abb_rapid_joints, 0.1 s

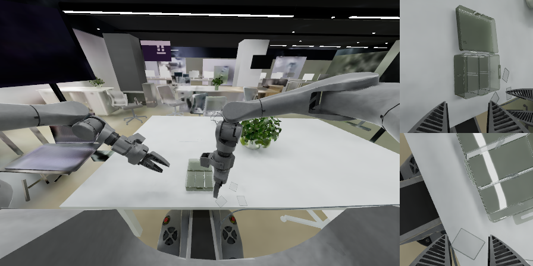R joints 14 -35 -111 -115 125 -69 -32, 97 -78 74, -2 2 -100, 92 -40 -3, 50. L joints -23 80 124 -95 -130 65 -9, 168 194 162, 5 -71 -71, -2 -71 71, 50. Base. Camera -240 24 601, 87 -2 -50, -2 -100 2
T_ROB_R: MoveAbsJ [14.0,-35.2,-110.7,-114.8,124.9,-68.7,-32.0], vmax, fine, tool0;
T_ROB_R: g_MoveTo 49.7;
T_ROB_L: MoveAbsJ [-22.7,80.1,123.7,-95.4,-129.6,64.8,-8.7], vmax, fine, tool0;
T_ROB_L: g_MoveTo 50.0;
Set_base [0.0,0.0,0.0];

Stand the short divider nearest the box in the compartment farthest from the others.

T_ROB_R: MoveAbsJ [20.0,-38.3,-120.6,-118.5,143.9,-53.8,-47.1], vmax, fine, tool0;
T_ROB_R: g_MoveTo 51.3;
T_ROB_L: g_MoveTo 51.3;
